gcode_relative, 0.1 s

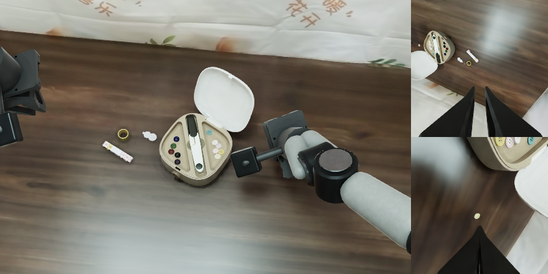R 523 -52 41, 41 22 -88, 77 42 47, 0. L 449 334 232, 1 -29 -96, -28 92 -28, 15. Camera 21 21 1118, 42 5 -91, 12 -99 0

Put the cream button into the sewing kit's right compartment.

T1 G91 G1 X0.3 Y0.4 Z0.5 A0.1 B0.0 C0.1 S0.0
T2 G91 G1 X0.0 Y0.0 Z0.0 A0.0 B0.0 C0.0 S15.0
